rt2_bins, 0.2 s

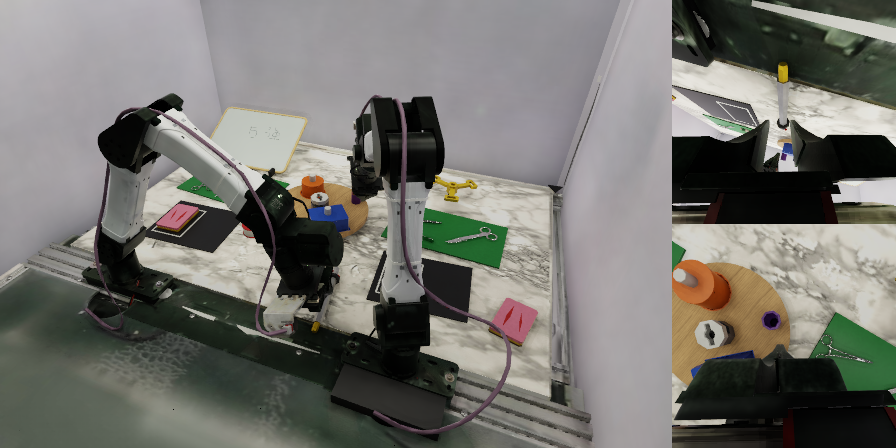R 423 -92 77, 63 32 -70, 45 -89 0, 0. L 84 -117 54, 20 -23 -95, -10 96 -26, 36. Camera -473 -370 673, 75 29 -59, 37 -93 0

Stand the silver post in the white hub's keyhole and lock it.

0 128 128 128 128 128 128 255 130 127 118 128 130 127 152
